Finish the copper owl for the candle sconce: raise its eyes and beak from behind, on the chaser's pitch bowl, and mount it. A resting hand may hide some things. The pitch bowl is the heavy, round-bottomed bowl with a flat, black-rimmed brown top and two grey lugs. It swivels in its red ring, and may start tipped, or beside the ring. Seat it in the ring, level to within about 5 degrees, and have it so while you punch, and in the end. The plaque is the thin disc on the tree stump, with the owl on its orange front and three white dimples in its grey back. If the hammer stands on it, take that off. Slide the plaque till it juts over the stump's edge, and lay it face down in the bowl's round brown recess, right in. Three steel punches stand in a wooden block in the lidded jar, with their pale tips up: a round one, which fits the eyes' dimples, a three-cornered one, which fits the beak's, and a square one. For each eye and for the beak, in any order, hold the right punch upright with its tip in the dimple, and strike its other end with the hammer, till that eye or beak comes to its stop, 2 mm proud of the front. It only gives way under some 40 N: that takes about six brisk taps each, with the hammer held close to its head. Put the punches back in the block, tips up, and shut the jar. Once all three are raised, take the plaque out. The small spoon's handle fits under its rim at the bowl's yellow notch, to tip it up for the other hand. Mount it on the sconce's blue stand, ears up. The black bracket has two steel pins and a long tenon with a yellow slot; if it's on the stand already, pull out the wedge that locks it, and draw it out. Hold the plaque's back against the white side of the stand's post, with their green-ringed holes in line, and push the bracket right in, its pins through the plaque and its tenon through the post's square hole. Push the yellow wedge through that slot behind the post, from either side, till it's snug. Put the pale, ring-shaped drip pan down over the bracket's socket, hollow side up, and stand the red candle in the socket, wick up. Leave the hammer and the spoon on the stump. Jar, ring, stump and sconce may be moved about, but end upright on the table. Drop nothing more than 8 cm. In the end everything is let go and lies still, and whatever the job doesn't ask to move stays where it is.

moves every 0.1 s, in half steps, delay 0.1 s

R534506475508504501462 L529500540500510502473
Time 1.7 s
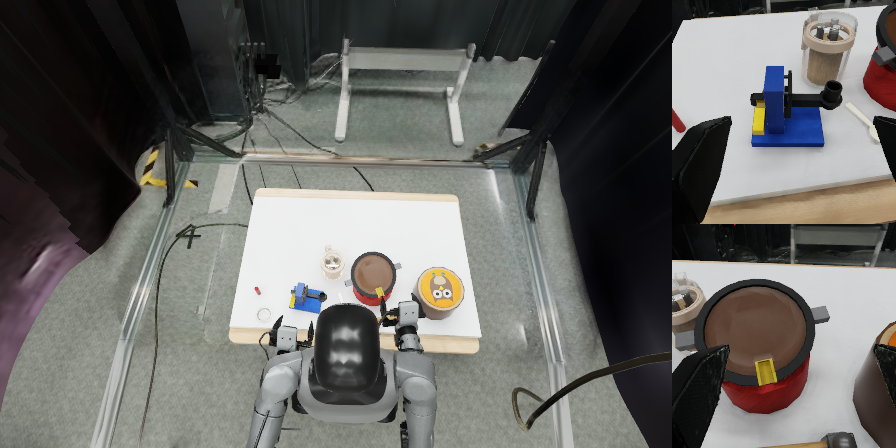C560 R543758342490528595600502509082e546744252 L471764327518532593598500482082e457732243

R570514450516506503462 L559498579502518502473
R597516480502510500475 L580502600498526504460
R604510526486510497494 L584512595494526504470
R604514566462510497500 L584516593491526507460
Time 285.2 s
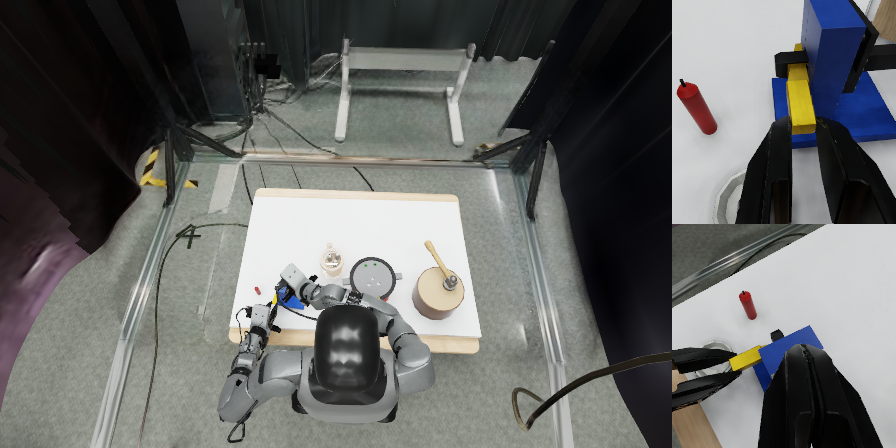C560 R460769356437562547561501580000e529733319 L450788346528537589595498470014e439742270

R498526504497496492500 L496504496
R498524504497498492500 L496504496
R502528506498500494500 L496504496
R505528508498500494500 L496504496
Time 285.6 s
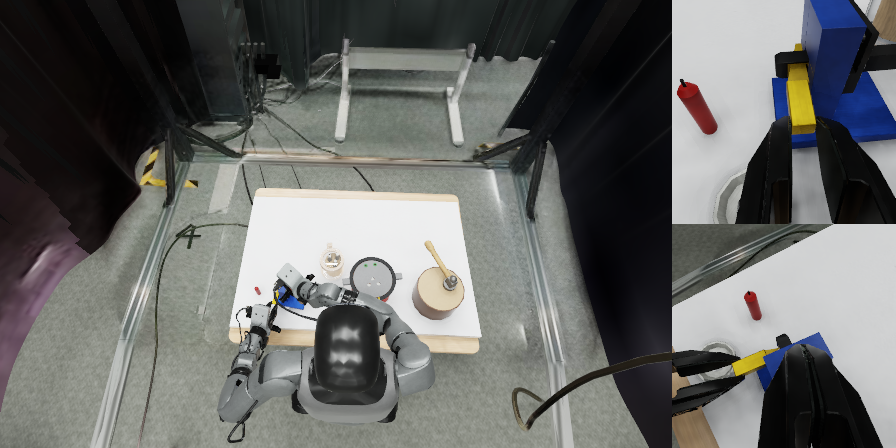C560 R458771356437563545558501581000e526732319 L450788346528537589595498470014e439742270

R505528508498500494500 L496504496
R506524505497500492500 L496504496
R508522501497500492500 L496504496
R512518501499500492500 L498502498
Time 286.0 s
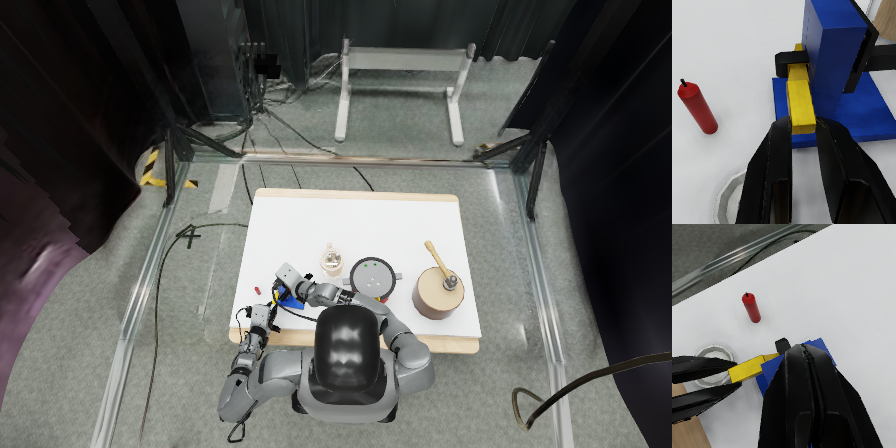C560 R457772357436563545558501581000e524731319 L450788346528537589595498470014e439742270

R512516499498500494500 L498502498
R512516499498500494500 L498502498
R512516499498500494500 L498502498
R512516499498500494500
R512516499498500494500
R512516499498500494500
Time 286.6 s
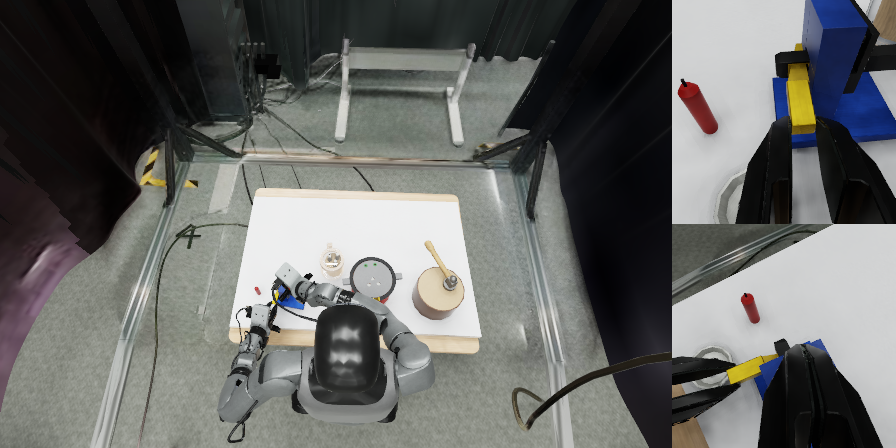C560 R457773358436563545558501581000e523731318 L450788346528537589596498470014e439742270

R510514499498500494500
R510514497498502494500
R510514499498502494500
R508512497
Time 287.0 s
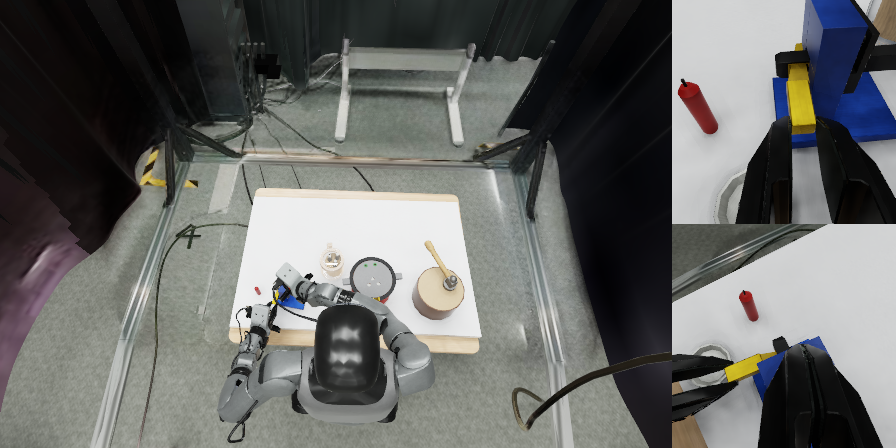C560 R457773358437563545558501581000e524731318 L450788346528537589596498470014e439742270

R506510496
R508510497
R508510497
R506510498
R506510498
R506510498
R508510497
R508510497
R506508498
R506506498
R504506498
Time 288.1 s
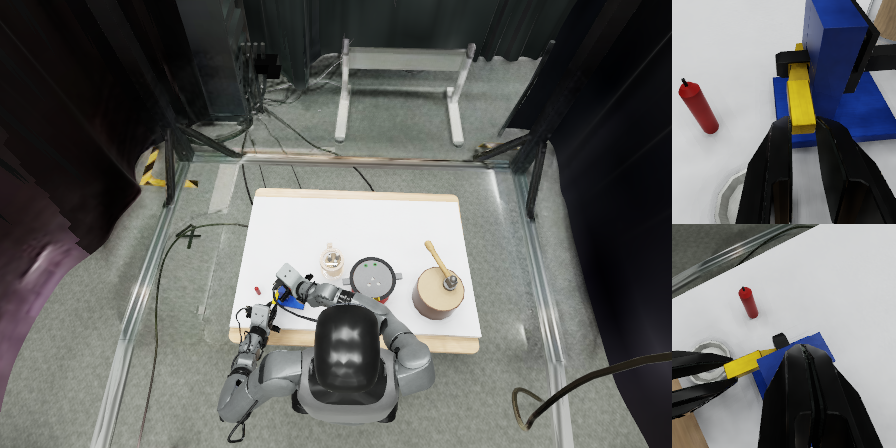C560 R457774357437564544558501581000e524731318 L450788346528537589596498471013e439741270

R504506498
R504506498
R504506498
R504506498
R508512499
R510518501
R512522501
R512524501
R510522499
R510520499
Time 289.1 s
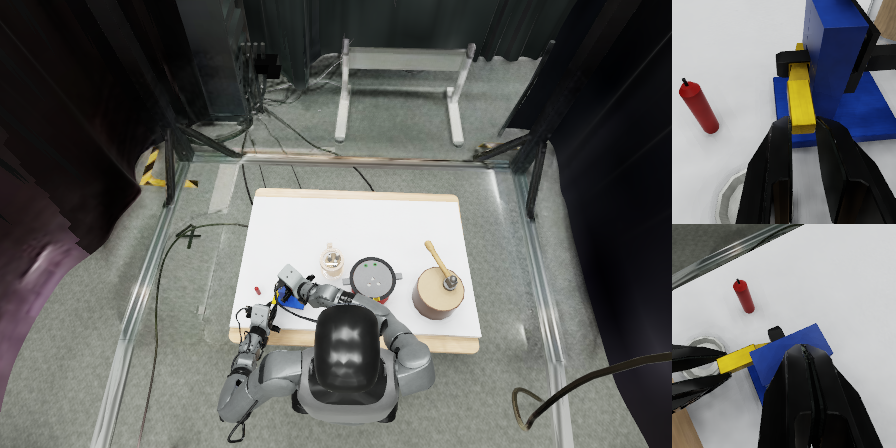C560 R459776358438564545559500581000e524732318 L450788346528537589596498471013e439741270

R510520495
R509520493
R513524491498498494500
R515528489495498492500
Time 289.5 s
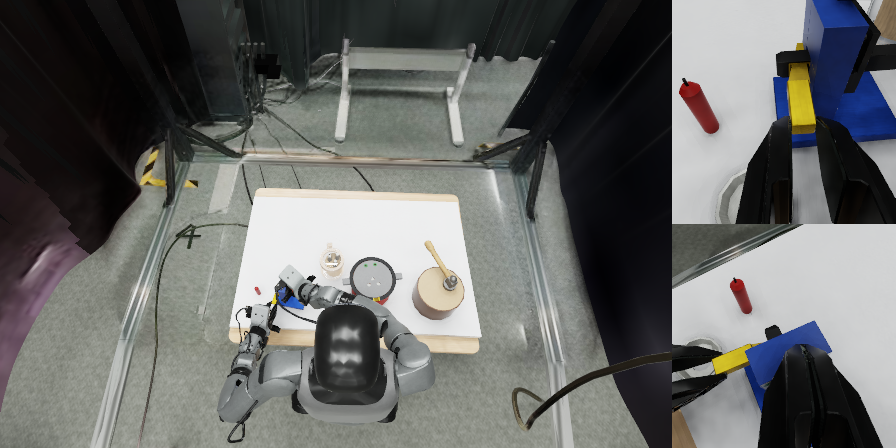C560 R458777358437562546559500581000e524733317 L450788346528537589596498471013e439741270

R519532486495498492500
R521536484495500492500
R519534486493500491500
R519532486493500489500
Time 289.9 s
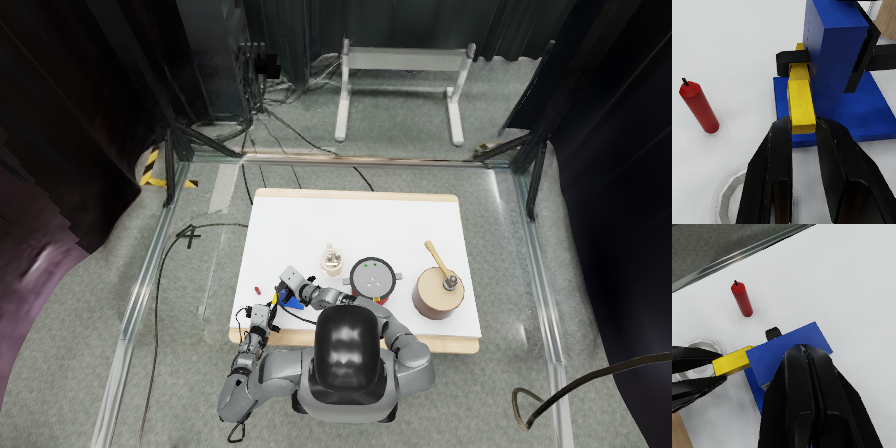C560 R458777358435560547559500581000e525734317 L450788346528537589596498471013e439741270

R519532486491500489500
R519532486491500489500
R519532486491500489500
R519532486493498489500
R519532486493498489500
R519532486491500489500
R521538486491500489500
R523546484491500489500
R525552482491500489500
R526558480491500489500
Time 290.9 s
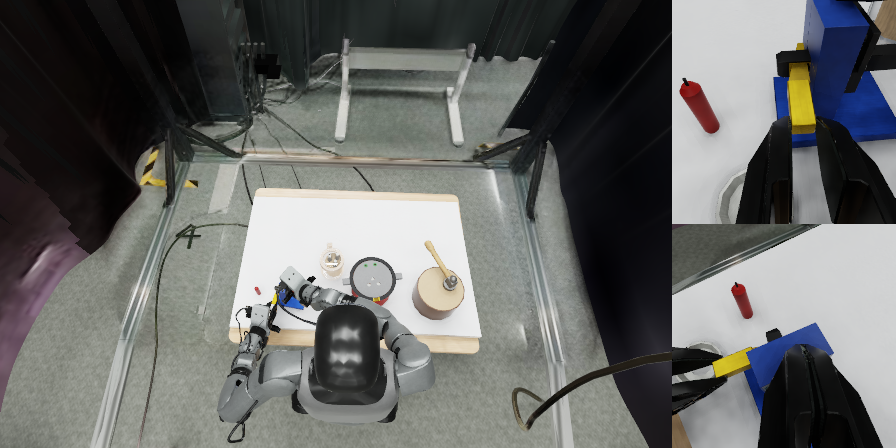C560 R458777358434559548559500581000e525734317 L450788346528537589596498471013e439741270

R528556480489500487500
R530556479489500483500
R532556479486500481500 L500500496
R532556479486500481500 L497502490
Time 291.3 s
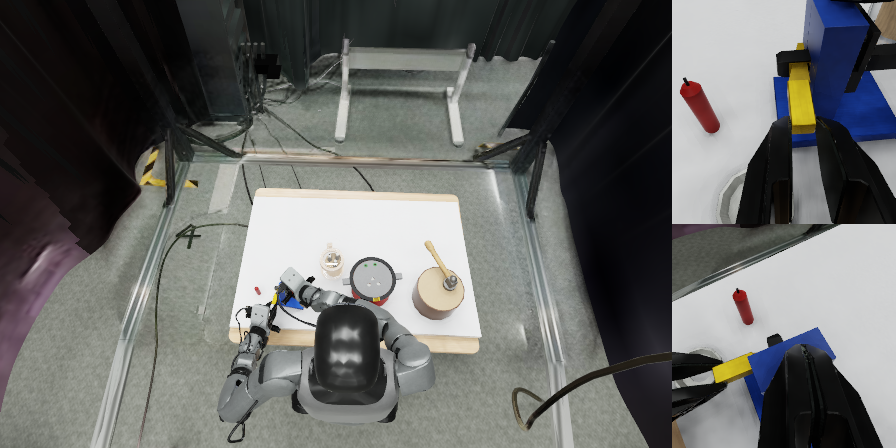C560 R457777358433556549559500581000e525735316 L450788346528537589596499471013e439741270

R532556479486500481500 L497502486
R532556479486500481500 L497502486
R532556479486500481500 L497502486
R532556479484500481500 L499502486
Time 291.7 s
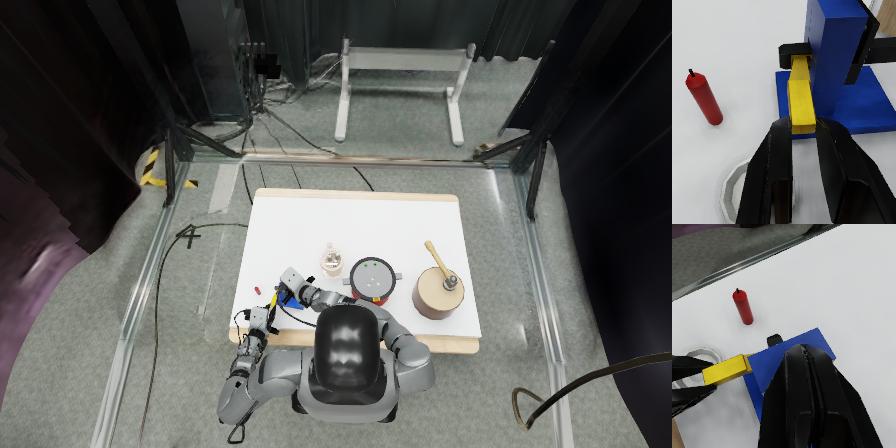C560 R457777358433556549559499581000e525735316 L449788344527537589596499471013e439741269

R532556479484500481500 L499502486
R532556479484500481500 L499502486
R534556479484500481500 L499502486
R534556479484500481500 L499502486
